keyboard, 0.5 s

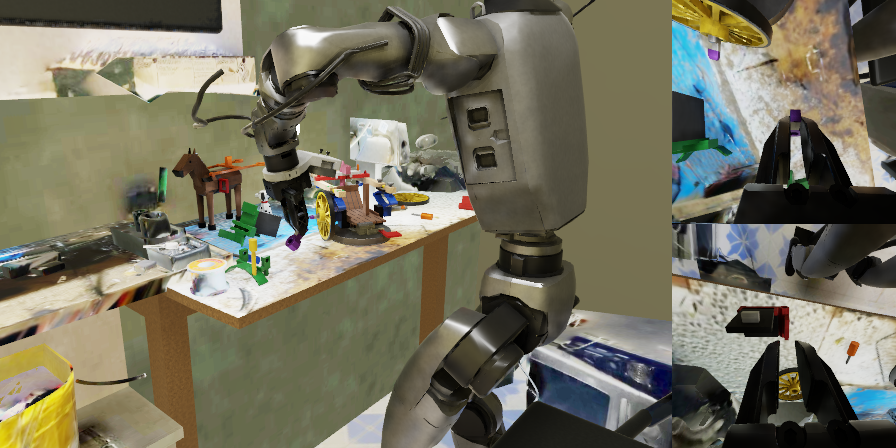R 276 237 1102, -3 100 -3, -52 -4 -86, 14. L -57 250 807, 20 97 15, 51 3 -86, 9. Camera 302, 0 29 96, 100 0 0

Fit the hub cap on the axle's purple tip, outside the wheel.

L> d3 r4 w15 i7 q1 l12 x9
